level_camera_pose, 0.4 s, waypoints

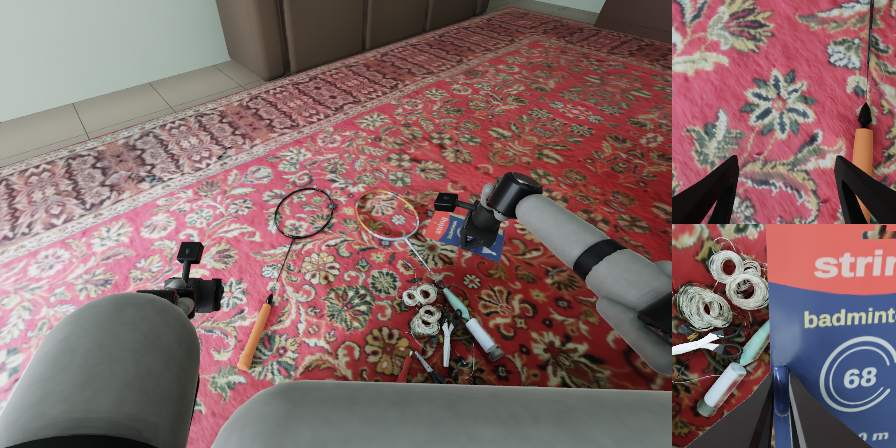R 291 597 500, -15 98 9, 48 0 87, 9. L -308 647 416, 3 77 63, 100 0 -4, 62. Base. Camera 795, -1 72 69, 100 2 0
R573649375485598509548500587009 L423662354503577563600500496062 B500500500

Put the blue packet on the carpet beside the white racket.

R573649375485598509549499587004 L423662354503577563600500496063 B492511523
